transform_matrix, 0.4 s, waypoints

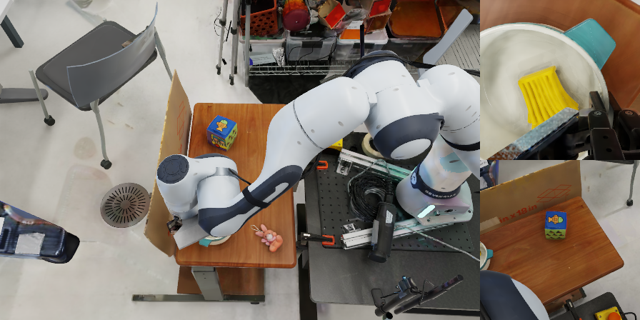R 674 175 56, -1 -1 -100, 84 53 -2, 7. Camera 501 565 1081, 5 -52 -85, -100 -9 -1
matrix: -0.535 0.845 -0.015 0.674 0.845 0.535 -0.012 0.175 -0.002 -0.019 -1.000 0.056; gripper: 0.007

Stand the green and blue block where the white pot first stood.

matrix: -0.540 0.842 -0.001 0.683 0.842 0.540 -0.007 0.174 -0.005 -0.005 -1.000 0.049; gripper: 0.032
